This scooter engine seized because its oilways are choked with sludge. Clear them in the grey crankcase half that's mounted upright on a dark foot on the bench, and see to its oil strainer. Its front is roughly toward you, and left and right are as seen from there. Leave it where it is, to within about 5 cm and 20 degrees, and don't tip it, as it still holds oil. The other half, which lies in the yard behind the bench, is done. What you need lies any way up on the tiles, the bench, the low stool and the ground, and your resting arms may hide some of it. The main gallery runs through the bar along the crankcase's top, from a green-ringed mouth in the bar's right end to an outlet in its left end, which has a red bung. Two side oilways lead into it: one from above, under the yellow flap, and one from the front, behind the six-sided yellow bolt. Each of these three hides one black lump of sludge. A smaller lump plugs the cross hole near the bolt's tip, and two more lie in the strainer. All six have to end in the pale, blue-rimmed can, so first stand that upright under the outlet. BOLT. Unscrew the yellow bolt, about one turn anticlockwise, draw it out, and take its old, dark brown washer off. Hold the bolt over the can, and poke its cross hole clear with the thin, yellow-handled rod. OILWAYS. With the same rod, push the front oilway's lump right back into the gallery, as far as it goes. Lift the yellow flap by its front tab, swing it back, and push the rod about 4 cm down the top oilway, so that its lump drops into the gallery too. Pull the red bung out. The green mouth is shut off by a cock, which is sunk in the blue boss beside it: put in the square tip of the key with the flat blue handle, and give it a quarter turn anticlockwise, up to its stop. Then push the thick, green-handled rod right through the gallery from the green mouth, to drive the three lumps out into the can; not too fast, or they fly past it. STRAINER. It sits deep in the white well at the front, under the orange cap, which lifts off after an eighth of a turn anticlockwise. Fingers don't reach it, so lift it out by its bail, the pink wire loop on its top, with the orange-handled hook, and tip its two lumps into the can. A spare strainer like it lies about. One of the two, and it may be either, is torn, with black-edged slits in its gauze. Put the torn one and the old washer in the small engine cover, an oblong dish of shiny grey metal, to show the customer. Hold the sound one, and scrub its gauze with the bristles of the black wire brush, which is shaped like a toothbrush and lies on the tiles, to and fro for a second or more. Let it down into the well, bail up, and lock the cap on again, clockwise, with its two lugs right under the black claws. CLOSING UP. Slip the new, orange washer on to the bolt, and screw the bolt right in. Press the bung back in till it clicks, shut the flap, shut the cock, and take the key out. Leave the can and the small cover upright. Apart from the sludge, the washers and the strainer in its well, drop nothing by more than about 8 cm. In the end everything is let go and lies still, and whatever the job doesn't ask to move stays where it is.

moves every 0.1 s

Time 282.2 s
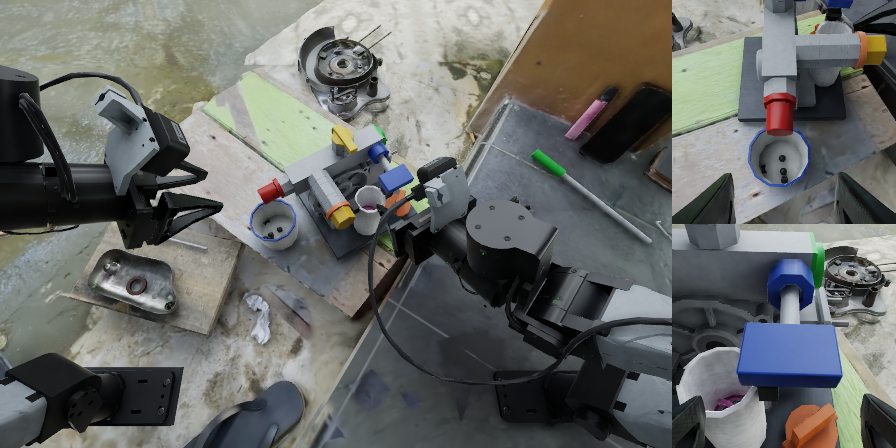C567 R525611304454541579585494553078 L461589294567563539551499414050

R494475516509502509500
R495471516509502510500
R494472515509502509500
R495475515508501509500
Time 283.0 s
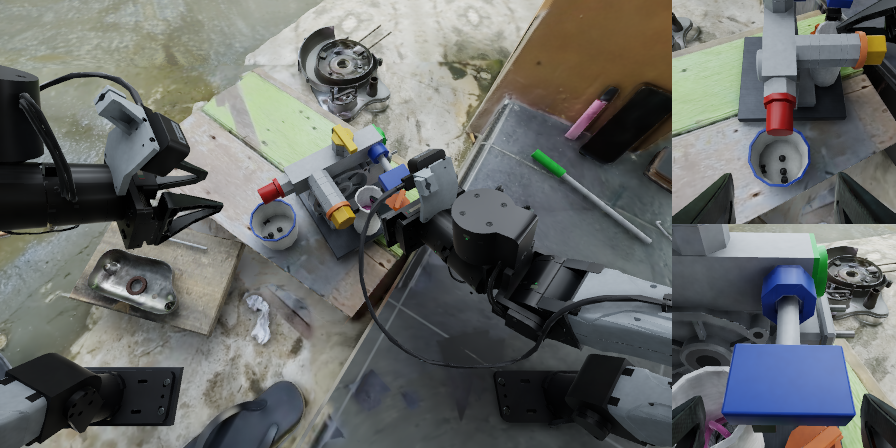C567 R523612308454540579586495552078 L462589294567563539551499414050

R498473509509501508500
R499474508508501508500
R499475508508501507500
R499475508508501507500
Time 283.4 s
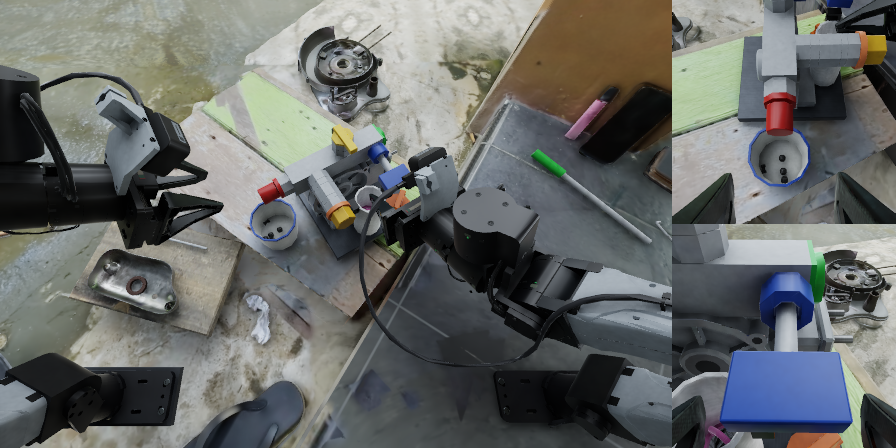C567 R523611309454538580586496551078 L462589294567563539551499414050

R498476507508501507500
R498479505506500506500
R498483503505500504500
R499489502503500503500
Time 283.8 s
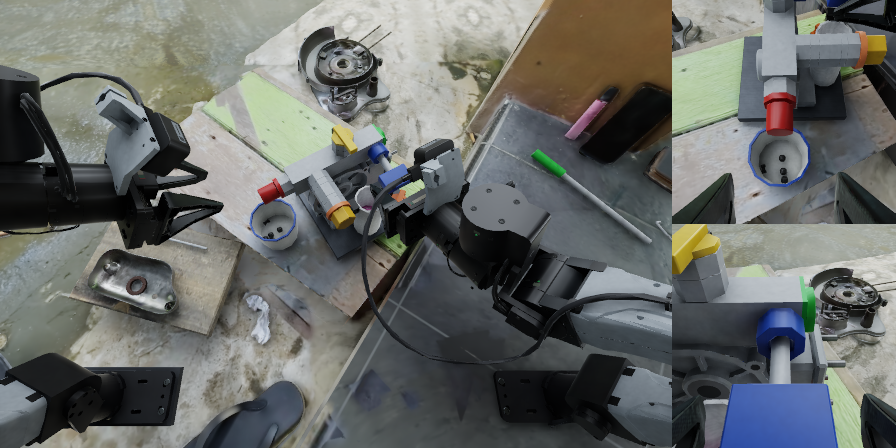C567 R522606310453532582586497551078 L462589294567563539551499414050

R499494501
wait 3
R501502499
hold
hold
R501502499
R500503499
R500503499
R501503499
R501503499
R501503499
R501503499
R500502499
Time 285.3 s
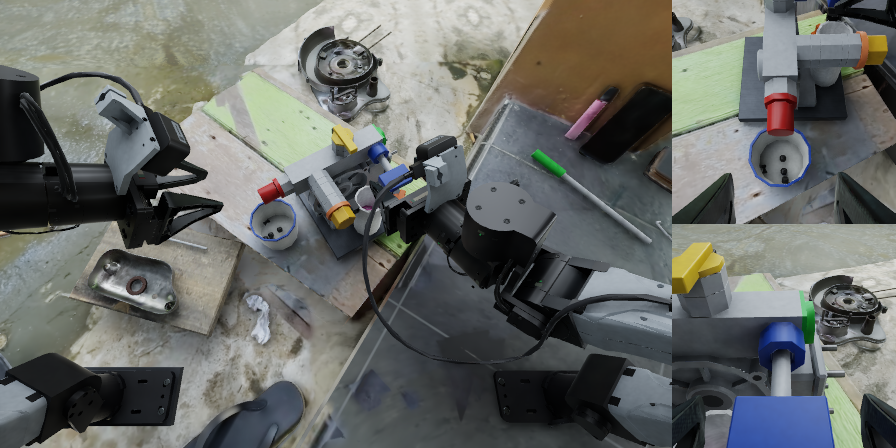C567 R522605311452530582586498551078 L461589294567563539551499414050

R500502499
hold
hold
hold
hold
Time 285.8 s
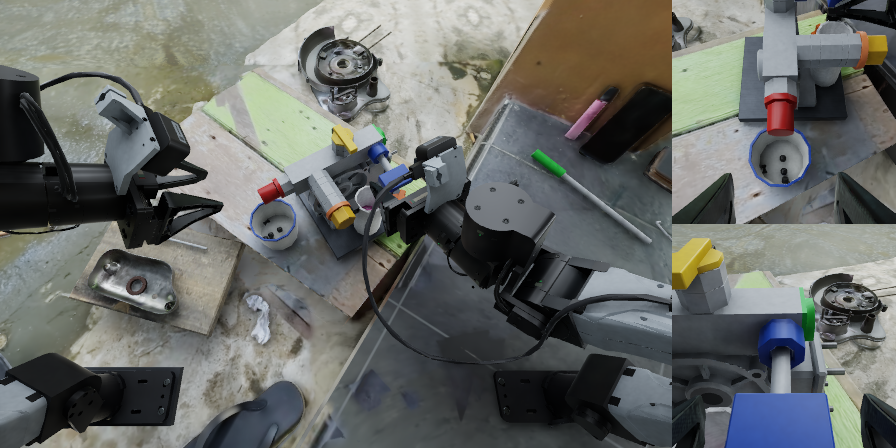C567 R522605311452531582586498551078 L461589294567563539551499414050

R500502499500500500460
R501503498500500499460
R501503498500500499460
R502503498500500499460
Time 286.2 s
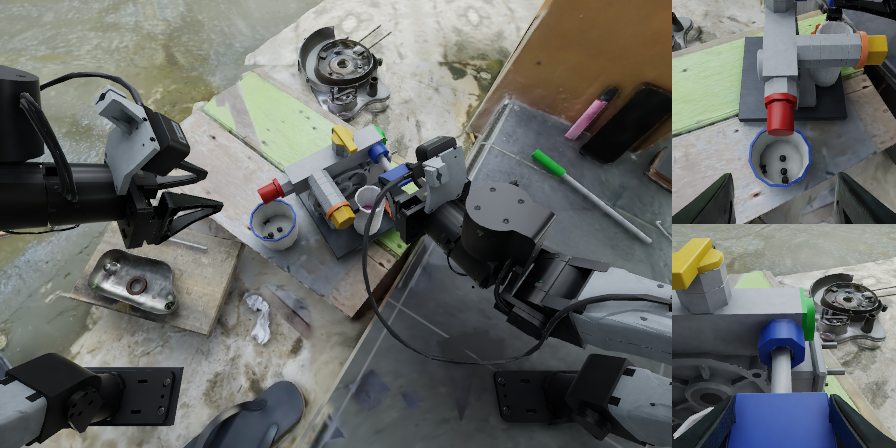C567 R522605311452531582586498551045 L461589294567563539551499414050

R502503498500501500460
R502503498500501500460
R502503499
R502503499
R501503499
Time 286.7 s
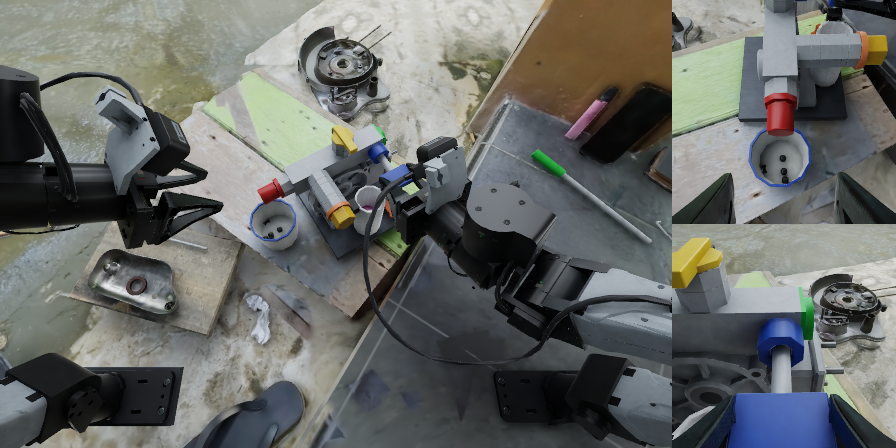C567 R522605310452531582586498551045 L461589294567563539551499414050

R501503499
R501503499
R501503500
R501502500
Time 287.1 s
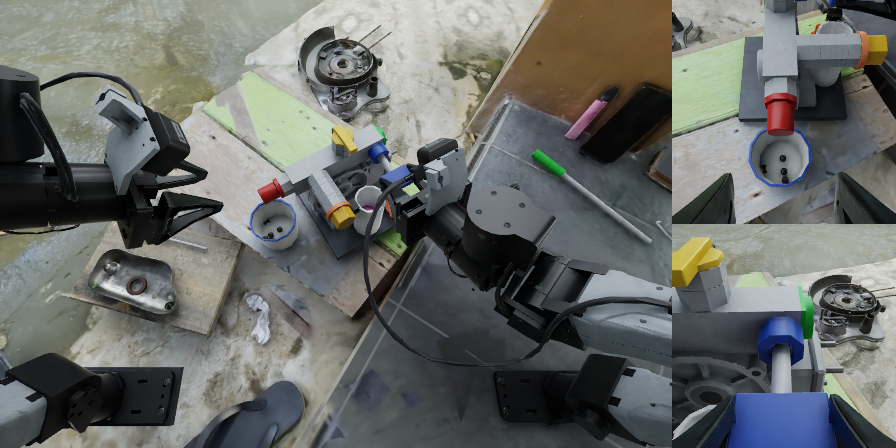C567 R522605310453530583586498550045 L461589294567563539551499414050

R501502500
R501502500
R501502500
R501502500
R500502500
R501502500
R501502500
R500502500
R500502500
R500502500
R500502500
R500502500
hold
hold
hold
R500502500
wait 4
R498501499495498506490
R496501498490497513490
R494500497486494519490
R492499495484492523490
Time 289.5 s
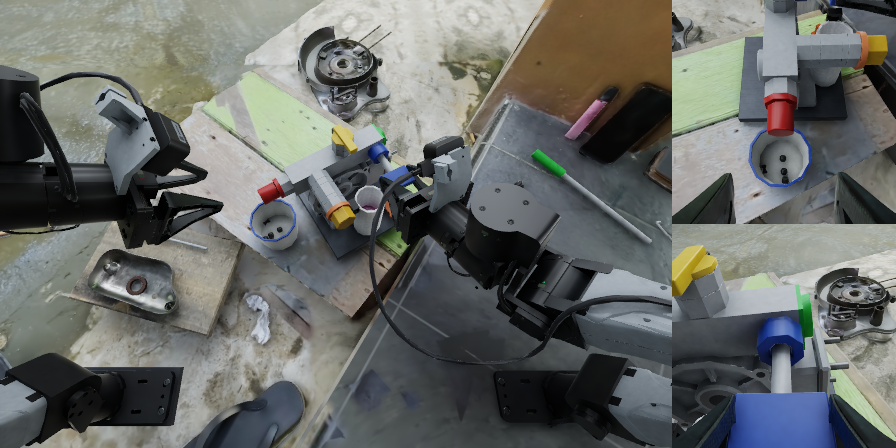C567 R522605310450531581586510550045 L461589294567563539551499414050

R491498495483492525490
R491497496483493526490
R491496496483493527490
R491495496484493527490
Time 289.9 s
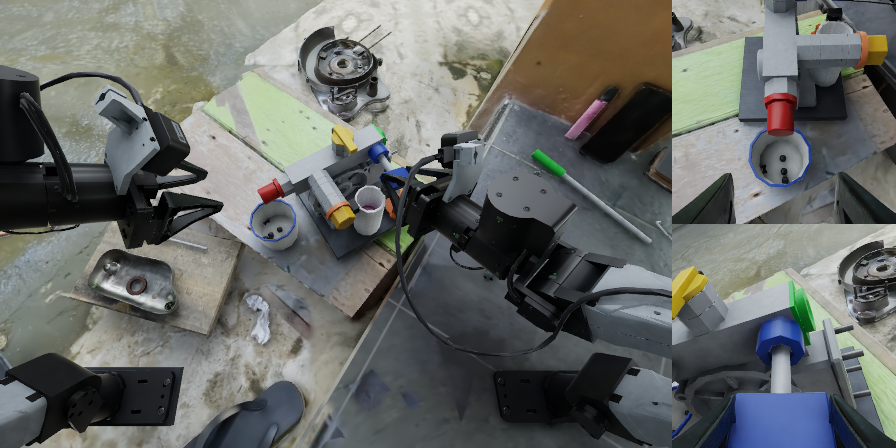C567 R523605310442531575580537547046 L461589294567563539551499414050

R491494497484493527490
R491492497485493527490
R492491497486493527490
R493490497486494527490
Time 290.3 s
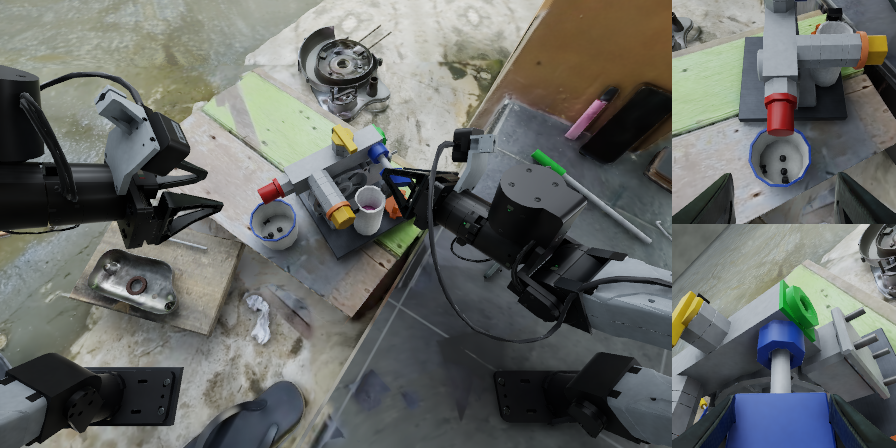C567 R523605311435528571570559541046 L461589294567563539551499414050

R495489497487494526490
R495489498488495525490
R496489499490496523490
R496489499491497522490
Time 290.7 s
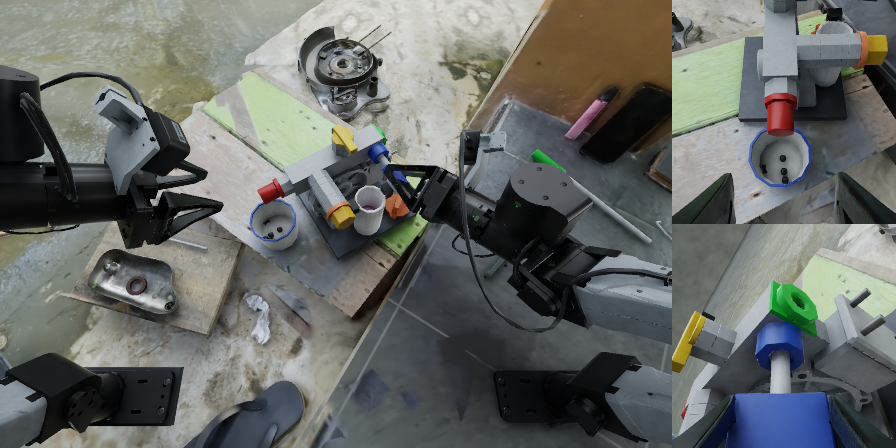C567 R523605311429523567554578530046 L461589294567563539551499414050

R497489498492497521490
R498489498493498520490
R498489498494498519490
R499489499494498518490
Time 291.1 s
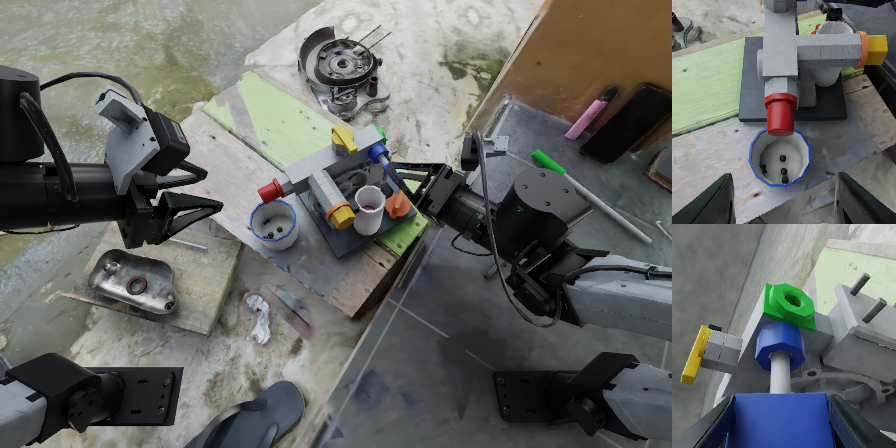C567 R523605312426517565539590520045 L461589294567563539551499414050

R499489499494497517490
R499489499495497517490
R499489498495498516490
R499489499496498516490
